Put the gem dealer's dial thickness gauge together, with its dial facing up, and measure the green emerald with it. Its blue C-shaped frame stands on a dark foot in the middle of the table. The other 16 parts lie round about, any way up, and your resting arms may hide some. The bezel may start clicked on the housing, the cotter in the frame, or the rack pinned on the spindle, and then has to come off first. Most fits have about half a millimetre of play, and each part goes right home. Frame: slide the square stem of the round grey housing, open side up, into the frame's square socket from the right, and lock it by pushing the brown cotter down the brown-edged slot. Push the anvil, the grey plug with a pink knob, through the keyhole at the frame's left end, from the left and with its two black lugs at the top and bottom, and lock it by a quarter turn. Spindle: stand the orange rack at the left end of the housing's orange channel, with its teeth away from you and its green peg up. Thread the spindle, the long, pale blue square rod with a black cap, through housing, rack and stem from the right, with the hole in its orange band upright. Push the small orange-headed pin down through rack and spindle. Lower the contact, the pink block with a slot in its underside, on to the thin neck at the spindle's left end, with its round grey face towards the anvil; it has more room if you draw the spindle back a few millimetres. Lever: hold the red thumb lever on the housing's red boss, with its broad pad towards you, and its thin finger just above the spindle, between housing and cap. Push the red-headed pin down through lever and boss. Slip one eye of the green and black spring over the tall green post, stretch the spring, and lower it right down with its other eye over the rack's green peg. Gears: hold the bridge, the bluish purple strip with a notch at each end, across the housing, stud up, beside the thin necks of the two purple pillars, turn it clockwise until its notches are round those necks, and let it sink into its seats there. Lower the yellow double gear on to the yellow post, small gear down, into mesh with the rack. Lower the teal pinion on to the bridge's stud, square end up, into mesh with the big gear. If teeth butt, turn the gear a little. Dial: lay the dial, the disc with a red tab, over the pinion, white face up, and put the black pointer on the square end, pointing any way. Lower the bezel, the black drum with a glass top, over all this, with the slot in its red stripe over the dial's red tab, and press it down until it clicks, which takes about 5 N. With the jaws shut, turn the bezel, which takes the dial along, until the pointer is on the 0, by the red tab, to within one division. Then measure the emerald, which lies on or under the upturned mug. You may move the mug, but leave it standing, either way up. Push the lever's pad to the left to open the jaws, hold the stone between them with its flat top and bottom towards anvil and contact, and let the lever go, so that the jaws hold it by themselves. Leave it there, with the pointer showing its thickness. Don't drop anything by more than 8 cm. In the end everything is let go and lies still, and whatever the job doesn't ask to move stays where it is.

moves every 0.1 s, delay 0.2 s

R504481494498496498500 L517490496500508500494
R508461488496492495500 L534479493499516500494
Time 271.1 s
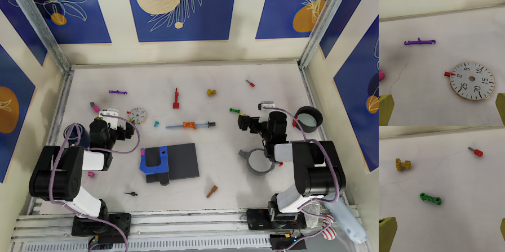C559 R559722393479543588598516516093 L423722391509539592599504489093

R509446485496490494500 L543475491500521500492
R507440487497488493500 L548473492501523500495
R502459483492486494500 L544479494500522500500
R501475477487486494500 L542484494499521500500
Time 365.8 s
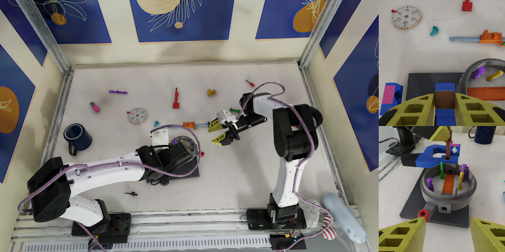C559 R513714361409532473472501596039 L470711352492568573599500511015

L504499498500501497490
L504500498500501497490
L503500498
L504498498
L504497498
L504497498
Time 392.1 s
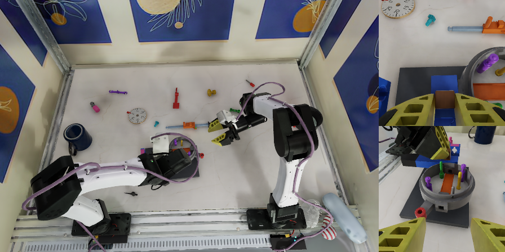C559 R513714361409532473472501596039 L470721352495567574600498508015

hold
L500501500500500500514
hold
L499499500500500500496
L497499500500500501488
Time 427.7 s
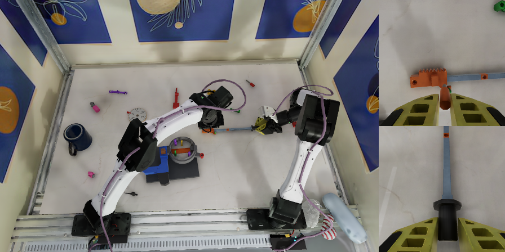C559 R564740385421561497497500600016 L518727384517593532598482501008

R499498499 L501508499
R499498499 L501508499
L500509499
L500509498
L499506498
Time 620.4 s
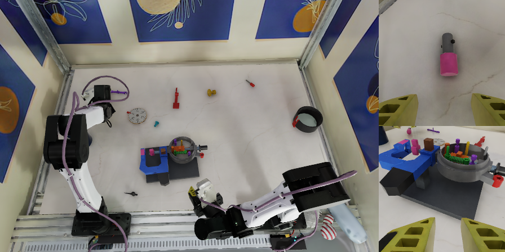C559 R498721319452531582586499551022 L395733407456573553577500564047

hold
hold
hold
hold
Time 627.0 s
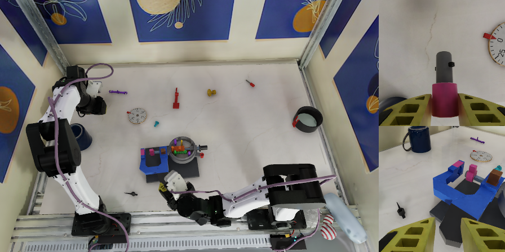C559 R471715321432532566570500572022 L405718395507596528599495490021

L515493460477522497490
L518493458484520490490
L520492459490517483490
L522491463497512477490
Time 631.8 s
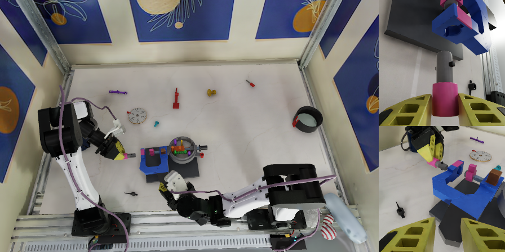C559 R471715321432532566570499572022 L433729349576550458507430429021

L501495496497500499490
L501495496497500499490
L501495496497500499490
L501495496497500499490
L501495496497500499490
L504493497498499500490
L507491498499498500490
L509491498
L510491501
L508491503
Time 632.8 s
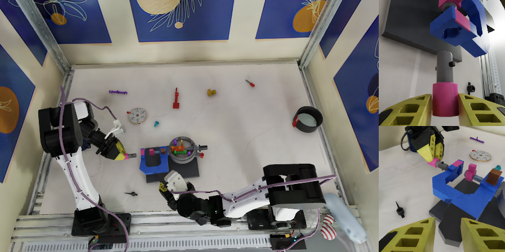C559 R471715321432532566570499572022 L434729348577549458507429430021

L508492503502499502490
L508493502502499502490
L506494502502499502490
L504495503503499502490
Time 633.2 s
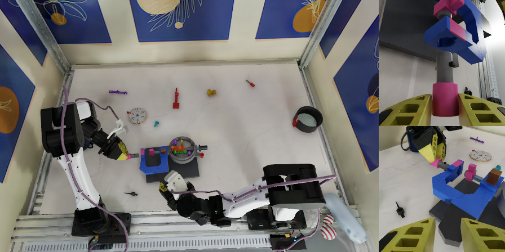C559 R471715321432532566570499572022 L437728348577547457506428431021

L502497504503499502490
L501497504503499502490
L501497504504499503490
L500497504504499503490
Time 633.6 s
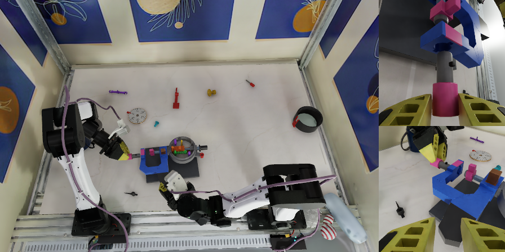C559 R471715321432532566570499572022 L438727347577547457505427431021

L500498504504499502490
L500501505503500501490
L499504504
L499504504
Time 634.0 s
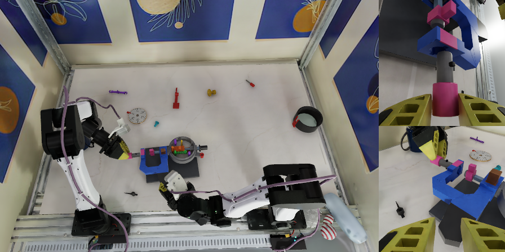C559 R471715321432532566570499572022 L438725347577548458507428431021

L499504504
L499504504
L499504504
L499504504
L499504504
L499504504
L499504504
L499504503
L499504502
L500504502
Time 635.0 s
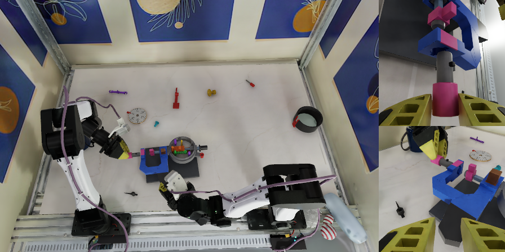C559 R471715321432532566570499572022 L438725348576549458507429430021

L500503501
L500502500
hold
hold
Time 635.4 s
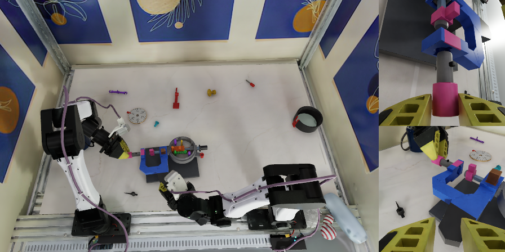C559 R471715321432532566570499572022 L438726348576550459507430429021

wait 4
L500501500
L501501500
L502502500
L502501500
L503501501
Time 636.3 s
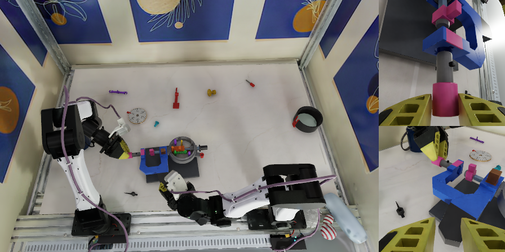C559 R471715321432532566570499572022 L438726348576549458507430429021

L504501501
L504500501
L505500501
L505500501
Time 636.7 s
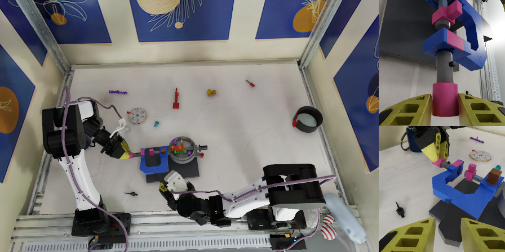C559 R471715321432532566570499572022 L439727348576550458506430429021

L505499501
L506499501
L507499501
L507499501
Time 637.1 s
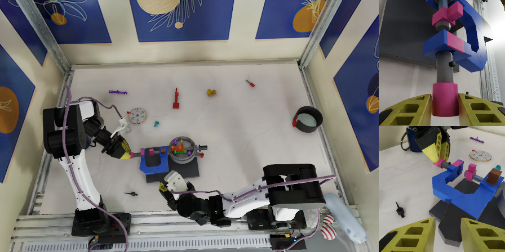C559 R471715321432532566570499572022 L439727348576550458507430429021

L507499501
L507499501
L507499501
L507500501
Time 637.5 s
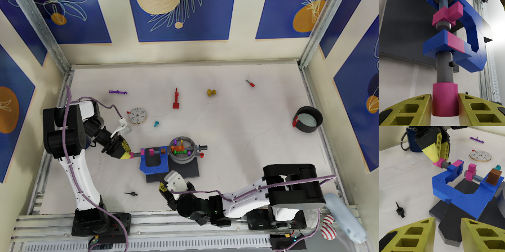C559 R471715321432532566570499572022 L439727348576550457507429430021

L507500501
L507500501
L507500501
L507500501
L507500501
L507500501
L507500501
L507500501
L506499501
L506499501
L506499501
L506498501
L506498501
L506498502
L506497502
L505497502
L505497502
L505497502
L505497502
L505497502
L503498502
L498498501
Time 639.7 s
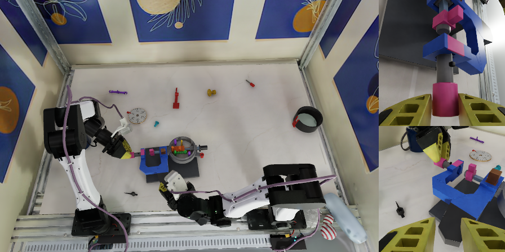C559 R471715321432532566570499572022 L441727348576549458507429430021

L496498500
L496498500
L497498500
L498498500
L498498500
L498498500
L498498500
L498498500
L499498499
L499498500
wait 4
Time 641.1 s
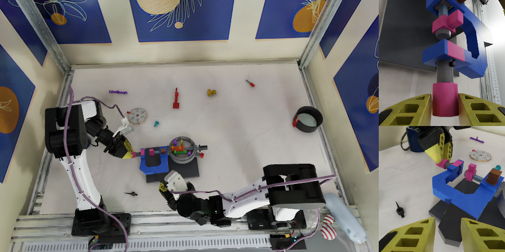C559 R471715321432532566570499572022 L441727349576549458506429429021

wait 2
L501499500
L502500500
L503500500
L504500500
L505500501
L506501501
L507500501
L507500501
L506501501
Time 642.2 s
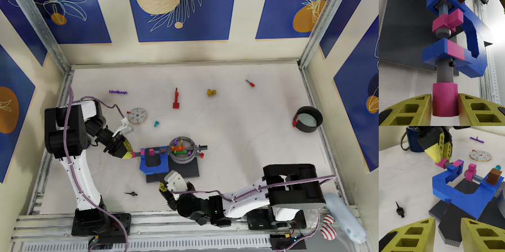C559 R471715321432532566570499572022 L441726349576550458507429430021

L506501501
L506501501
L506501501
L506501501
L506501501
L506501501
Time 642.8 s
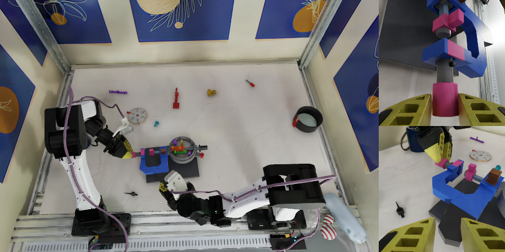C559 R471715321432532566570499572022 L441726349576550458508429430021

L504501501
L503501500
L502501500
L503500501
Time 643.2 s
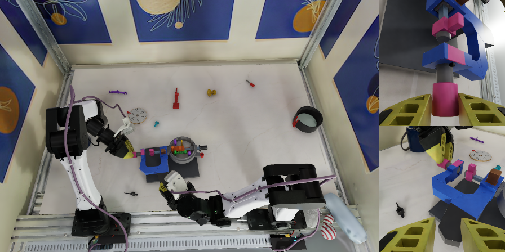C559 R471715321432532566570499572022 L442726349575550458507430429021

L505500502500499500490
L506500502
L507500502
L506500502
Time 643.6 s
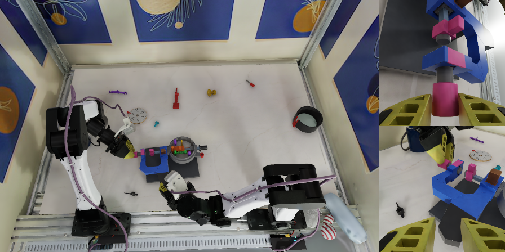C559 R471715321432532566570499572022 L443727349576550458507429430021

L506500502
L506500501
L506500501
L504500501
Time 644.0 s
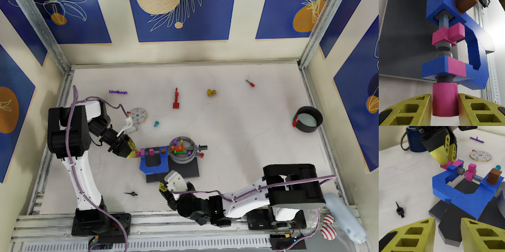C559 R471715321432532566570499572022 L445727349576549458507429430021

L502500501
hold
hold
hold
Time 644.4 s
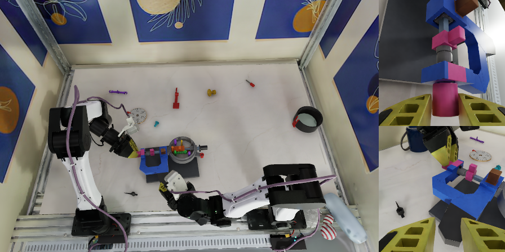C559 R471715321432532566570499572022 L446726349576550458508429430021

L502500501
L503500501
L503500501
L504500501
L503500500
L503500501
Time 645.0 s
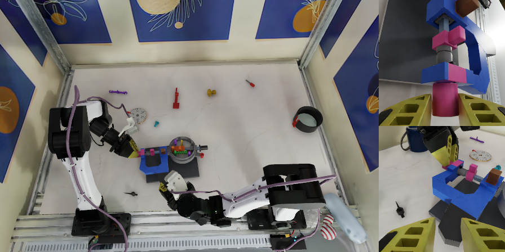C559 R471715321432532566570499572022 L447726349576550458508429430021

L503500501
L503500501
L503500501
L503500501
L503500501
L503500501
L503500501
L503500501
L503500501
L503500501
L503501501
L503502502501500500490
L502503503502500500490
L502504504508500500490
L502504506514500501490
L502504506519500501490
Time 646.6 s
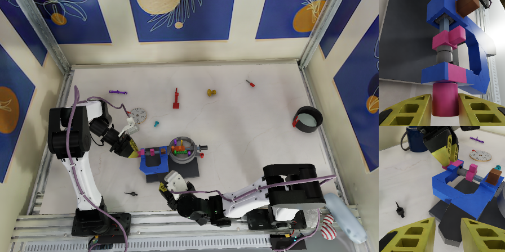C559 R471715321432532566570499572022 L447726349576551459509430429021

L502504506520500502490
L502503507520500502490
L502503507519500502490
L502503507519500501490
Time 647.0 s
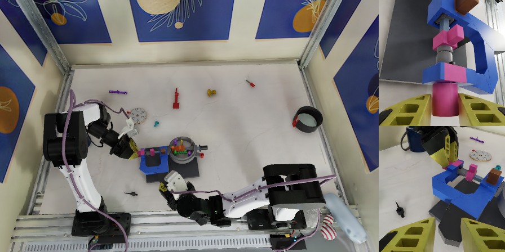C559 R471715321432532566570499572022 L446727349575558468510443419021

L502502507519500501490
L502502507520500501490
L502501508520500501490
L502501508520500501490
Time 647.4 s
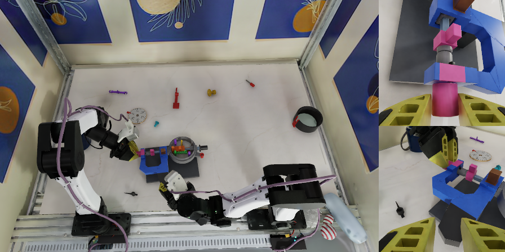C559 R471715321432532566570499572022 L446727350573565478511457410021

L502500508520500501490
L502500508520500501490
L502499508520500501490
L502499505518500501490
